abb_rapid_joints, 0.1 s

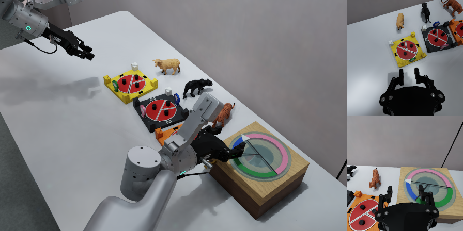R joints 20 25 -32 -96 40 27 -27, 605 -165 120, 94 11 -33, 12 -99 2, 61. L joints -26 76 35 -117 -94 40 27, 479 282 152, 68 -19 -71, -27 -96 0, 25. Camera 203 -529 717, 41 58 -70, 82 -57 0
T_ROB_R: MoveAbsJ [20.3,25.3,-31.7,-96.1,40.2,26.7,-27.2], vmax, fine, tool0;
T_ROB_R: g_MoveTo 61.2;
T_ROB_L: MoveAbsJ [-26.2,76.2,34.8,-117.0,-94.2,40.5,27.0], vmax, fine, tool0;
T_ROB_L: g_MoveTo 25.4;

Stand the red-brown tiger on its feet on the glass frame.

T_ROB_R: MoveAbsJ [25.2,22.7,-32.7,-92.8,41.5,31.6,-27.0], vmax, fine, tool0;
T_ROB_R: g_MoveTo 62.5;
T_ROB_L: g_MoveTo 26.1;
